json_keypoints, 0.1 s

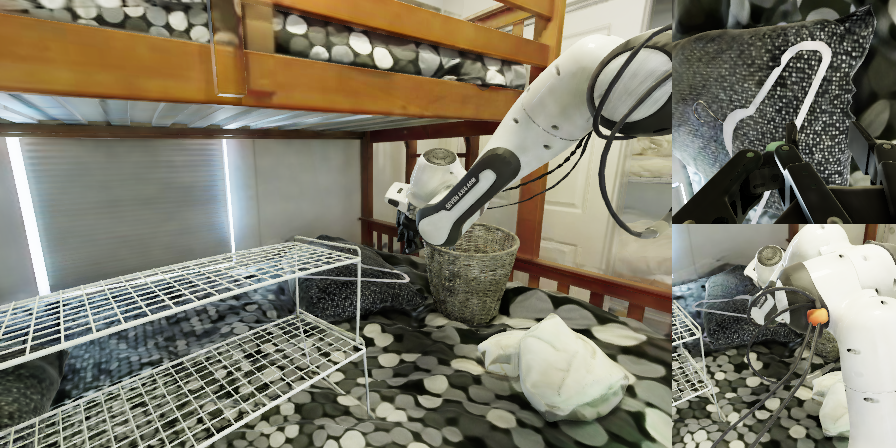R 783 -119 273, 60 -27 -76, -74 17 -65, 42. Camera 75 526 545, 84 -49 -21, -51 -86 -2
{"arm": {"points": [711.2, -87.2, 363.2, 806.1, -124.7, 292.8, 759.8, -113.9, 252.3]}}

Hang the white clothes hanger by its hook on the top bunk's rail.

{"arm": {"points": [751.2, -80.7, 324.4, 843.7, -122.5, 253.2, 800.6, -103.4, 213.0]}}
